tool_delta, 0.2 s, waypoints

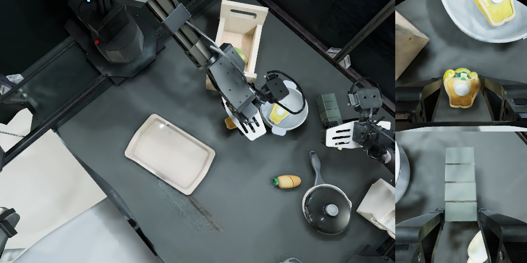R 363 681 175, -6 85 52, 99 1 11, 37. L 110 687 195, 17 98 11, 49 1 -87, 44. Camera 710, -1 97 22, 100 1 0

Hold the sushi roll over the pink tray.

R497473446497503504485 L542513456498501499483
